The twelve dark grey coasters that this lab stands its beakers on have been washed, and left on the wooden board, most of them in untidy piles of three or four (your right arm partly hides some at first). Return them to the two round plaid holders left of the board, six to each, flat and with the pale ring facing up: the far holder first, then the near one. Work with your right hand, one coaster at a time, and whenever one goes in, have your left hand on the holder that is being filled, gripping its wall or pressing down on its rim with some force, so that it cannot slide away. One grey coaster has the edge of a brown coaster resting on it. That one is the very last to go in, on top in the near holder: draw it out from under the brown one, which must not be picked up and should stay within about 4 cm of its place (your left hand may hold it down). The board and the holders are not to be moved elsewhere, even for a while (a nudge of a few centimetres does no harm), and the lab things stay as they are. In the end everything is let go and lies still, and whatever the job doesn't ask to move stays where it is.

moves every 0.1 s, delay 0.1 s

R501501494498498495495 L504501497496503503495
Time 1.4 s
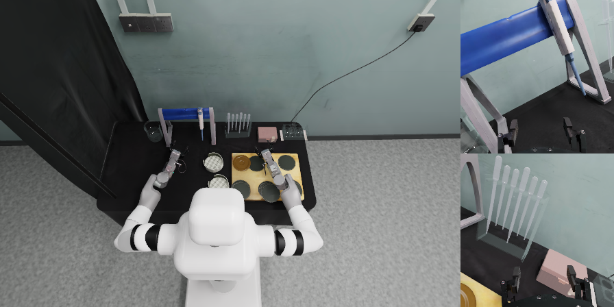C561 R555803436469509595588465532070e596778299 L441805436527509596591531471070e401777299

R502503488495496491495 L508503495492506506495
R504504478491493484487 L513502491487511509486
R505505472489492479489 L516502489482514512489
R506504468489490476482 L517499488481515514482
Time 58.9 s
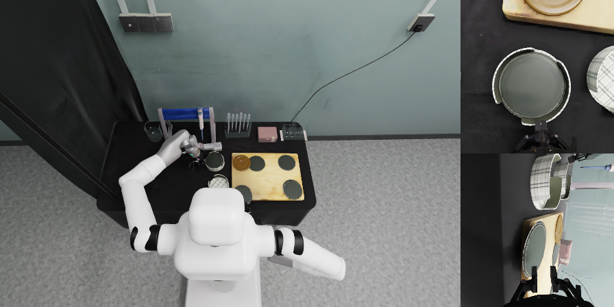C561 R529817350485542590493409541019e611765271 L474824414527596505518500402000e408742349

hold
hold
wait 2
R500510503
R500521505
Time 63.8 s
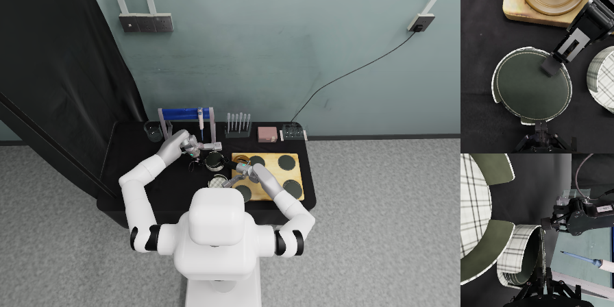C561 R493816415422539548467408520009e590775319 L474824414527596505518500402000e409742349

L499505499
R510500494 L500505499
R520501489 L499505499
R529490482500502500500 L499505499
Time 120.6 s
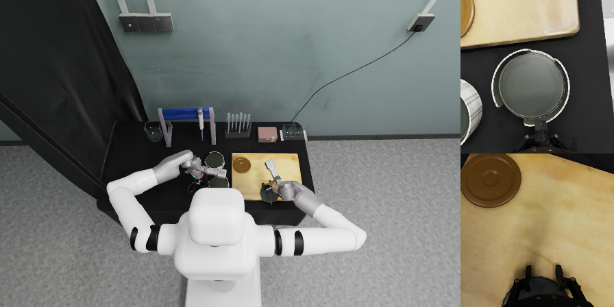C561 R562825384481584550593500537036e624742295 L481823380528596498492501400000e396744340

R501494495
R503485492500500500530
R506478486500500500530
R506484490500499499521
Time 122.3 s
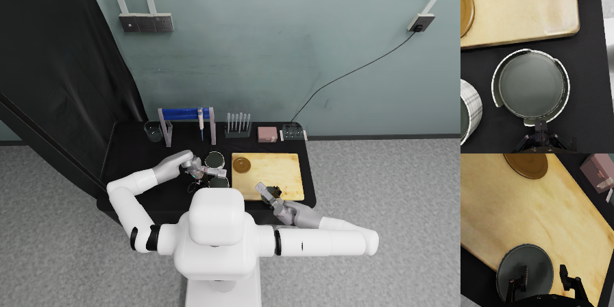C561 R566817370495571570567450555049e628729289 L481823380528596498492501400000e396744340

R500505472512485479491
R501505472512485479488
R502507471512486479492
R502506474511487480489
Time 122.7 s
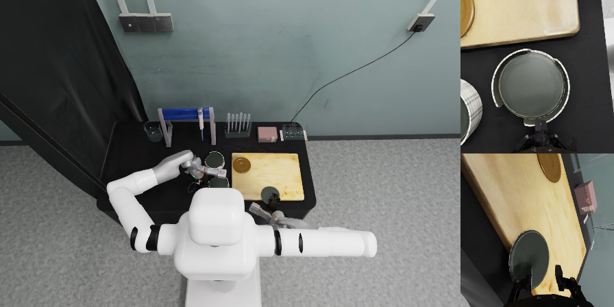C561 R567817360498554584529420552033e627732287 L481823380528596498492501400000e396744340

R501506475510487481492
R502505482507491486493
R502505486504494490500
R501502494502497495500
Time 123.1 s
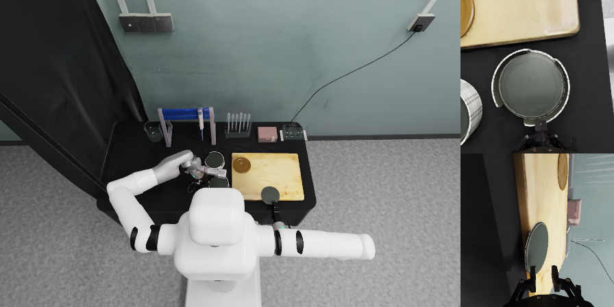C561 R567818353496544590503410544023e627735285 L481823380528596498492501400000e396744340

R501502497
hold
hold
R500511502
R499521504
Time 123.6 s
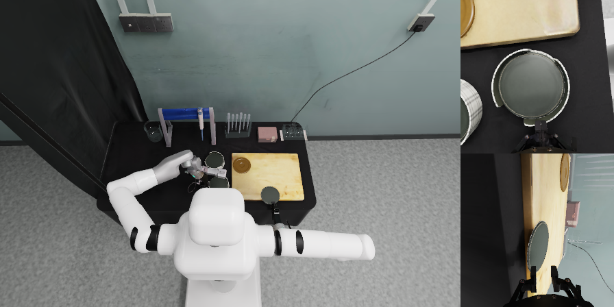C561 R567819351496542591498409542022e626736285 L481823380528596498492501400000e396744340

R499520506
R499514507
R499507509
R499503511
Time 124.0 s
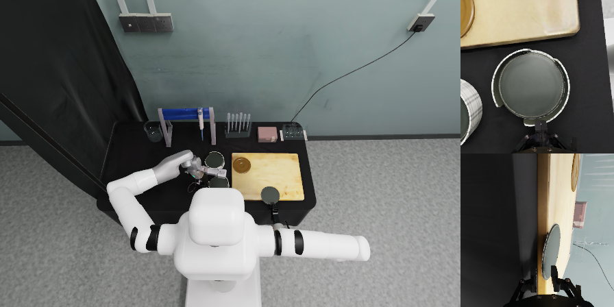C561 R567825353496543590498410543022e625741285 L481823380528596498492501400000e396744340

R499501513
R499501512
R499500508501500501478
R499499504501500501478
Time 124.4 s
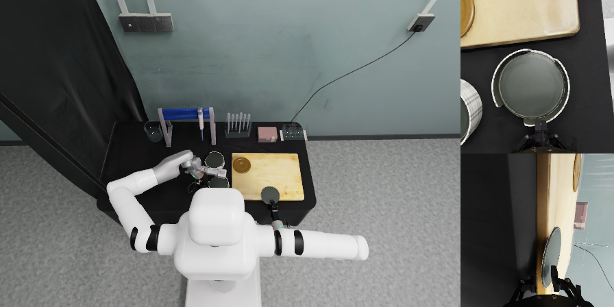C561 R567827357496543590498410543017e624743286 L481823380528596498492501400000e396744340

R499499502500500500488
R499499501500500500493
R500491500500500500493
R500483500500500500493
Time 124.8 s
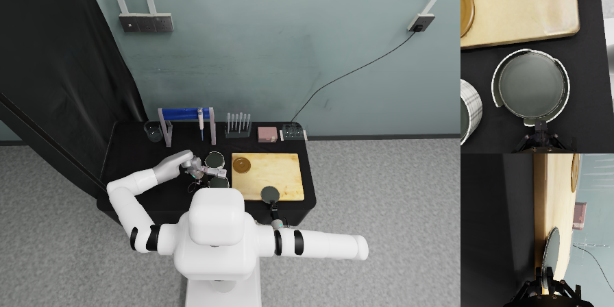C561 R567826358496542591498409542008e625743286 L481823380528596498492501400000e396744340

R500469502507500500493
R499459503515500501494
R480468505512491501500
R461478508507482500500
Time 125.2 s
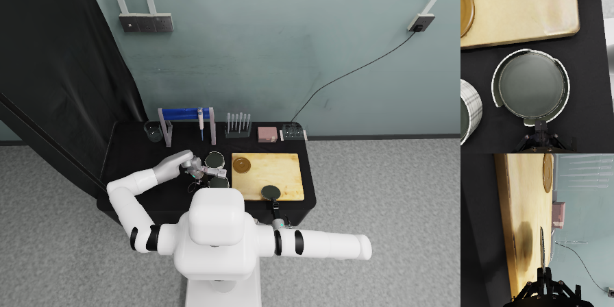C561 R565813359493530595498405530004e626739286 L481823380528596498492501400000e396744340

R447487513503477500500
R441494515499475499497
R439495517498474499497
R439493518499473499497
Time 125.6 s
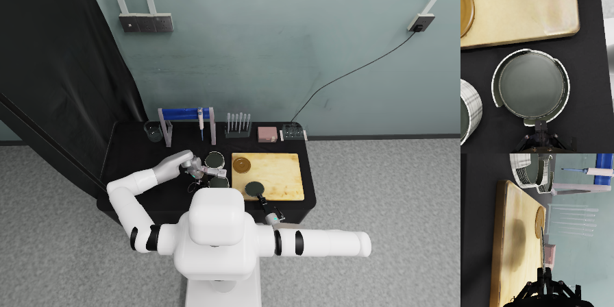C561 R543810363462530588488405527004e625739289 L481823380528596498492501400000e396744340

R439494518500473499497
R439494519500474499497
R443494519499476498497
R448494519499479498497
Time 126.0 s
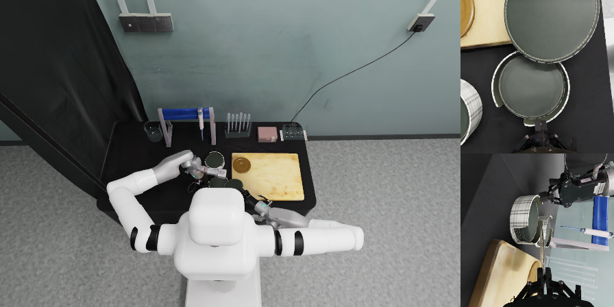C561 R518810369432534565476406524004e623745296 L481823380528596498492501400000e396744340

R463498517499487497498e485524518
R475502515499495496498e486521513
R489502508
R495499503
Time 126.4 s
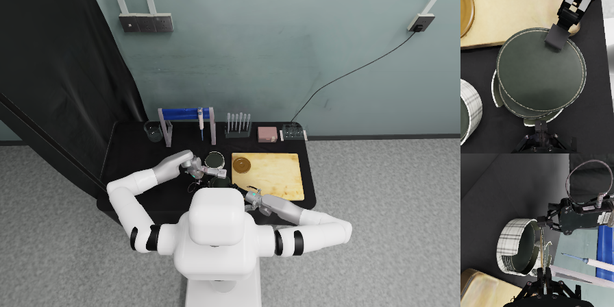C561 R505811374424539553468408522004e618753303 L481823380528596498492501400000e396744340

R500499502
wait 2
R497504504 L499502499
R494508506 L499504499
R493510505 L499505499
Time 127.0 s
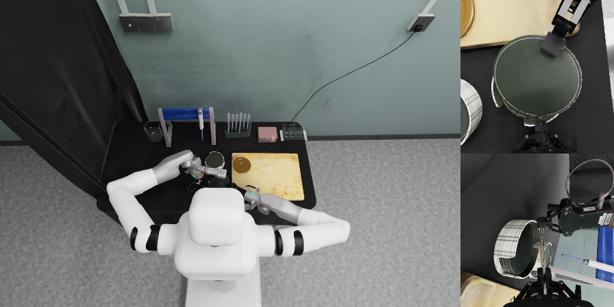C561 R504811375424539553468408522004e617754304 L481823380528596498492501400000e396744340

R493510504 L499505499
R494508503 L499505499
R495506503 L499505499
R498504501500499500514 L499505499
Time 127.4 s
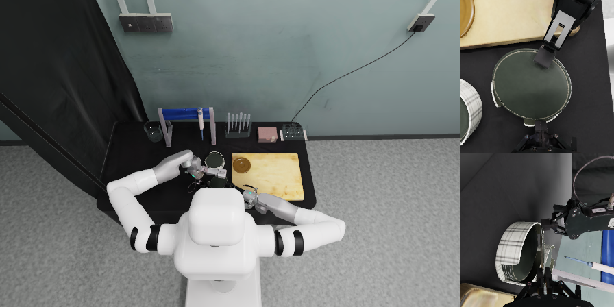C561 R501815377425539553468408522004e614758306 L481824380528596498492501400000e396744340

R499502500500499500513 L499505499
R500500499500500500510 L499505499
L499505499
R508500494 L499505499
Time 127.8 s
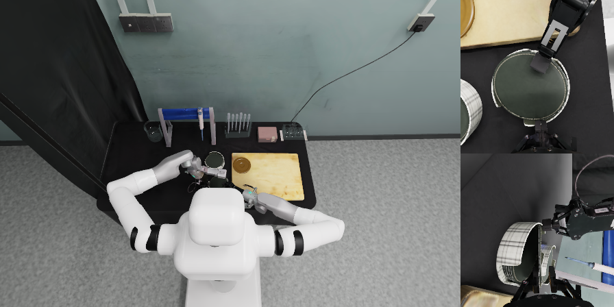C561 R501815378424539553468408522015e614758306 L481824380528596498492501400000e396744340

R516500489 L499505499
R524492483 L499505499
R526481480 L499505499
R529471479501500502537 L499505499
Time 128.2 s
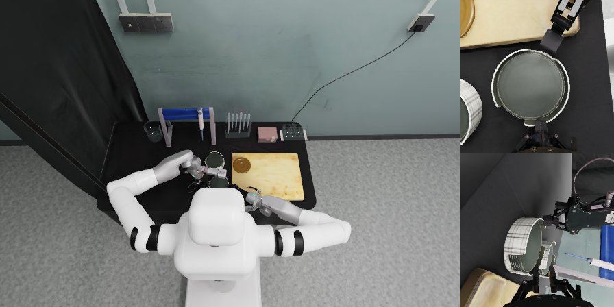C561 R507813373425539553468408522015e618752302 L481824380528596498492501400000e396744340

R530466479502500503537 L499505499
R525475482502500502540 L499493499499500501514
R518482487501500502526 L499482499499500501505
R508492493500499501515 L487469499500500500540
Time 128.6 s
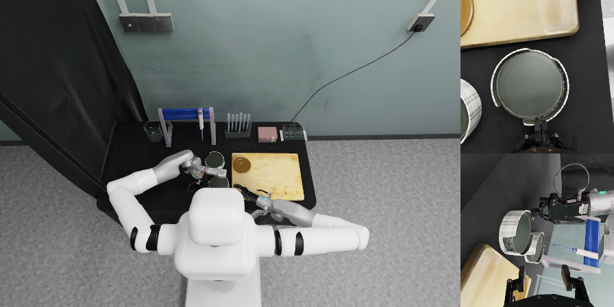C561 R517802367423535554471406520055e625738295 L481823380528596498492500400001e396744341

R503498497500500500505 L476462501501500499537
L473469503501500500540
L479476503501500500537
L489487501501500500525
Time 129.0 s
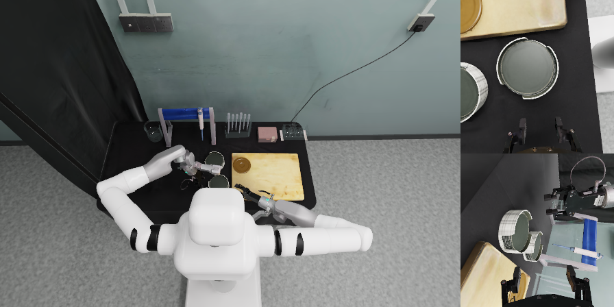C561 R519800365423534554472406520069e626735293 L473812379527596497492499400044e390737338

L496494501501500500513
L500498500
L500498501
L500498501
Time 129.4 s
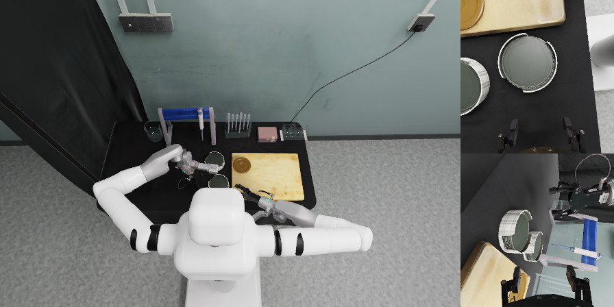C561 R519800365423534554472406520069e626735293 L471809379527596498492500400069e388735337

L500498501
hold
hold
hold
hold
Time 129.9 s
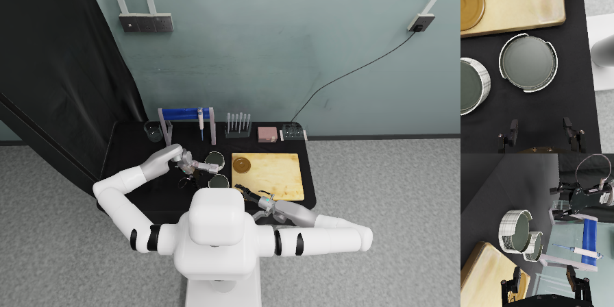C561 R519800365423534554472406520069e626735293 L471809380527596498491500400069e388735337

hold
hold
hold
hold
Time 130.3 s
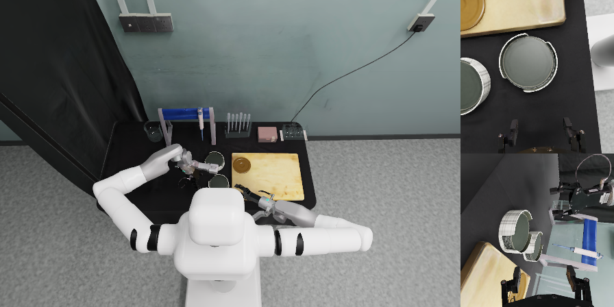C561 R519800365423534554472406520069e626735293 L471809379527596498491500400069e388735337

hold
hold
hold
hold
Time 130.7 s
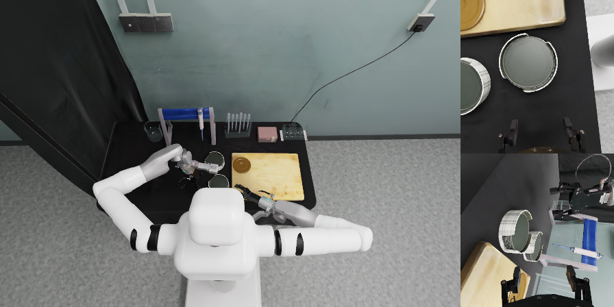C561 R519800365423534554472406520069e626735293 L471809379527596498491500400069e388735337

done
